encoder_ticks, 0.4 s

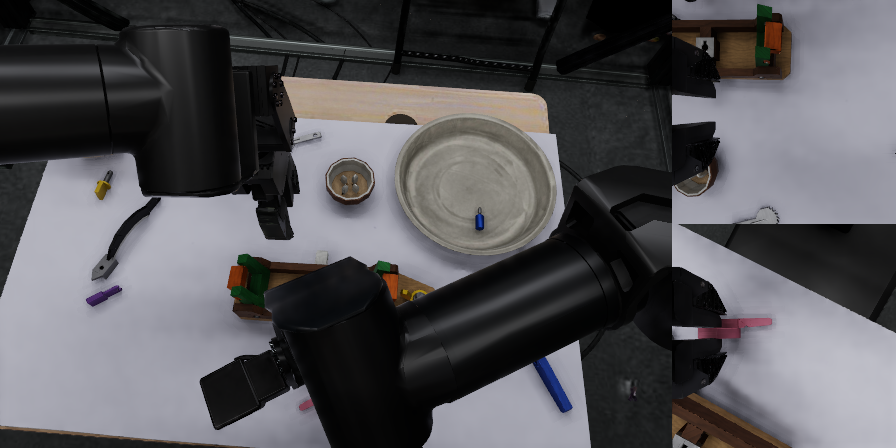R joints -86 -9 96 -127 -40 89 38, 258 29 54, -1 -2 -100, 88 48 -2, 11. L joints -114 33 -116 -106 -122 -56 40, 451 107 127, 0 -14 -99, 100 -2 0, 25. Camera 155 21 759, 41 3 -91, 7 -100 0
1068,1941,3146,607,1592,3065,2484,11,750,2423,731,842,662,1412,2505,25

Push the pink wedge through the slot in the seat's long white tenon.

1029,1982,3104,760,1103,3065,2048,0,750,2423,731,842,662,1412,2505,25
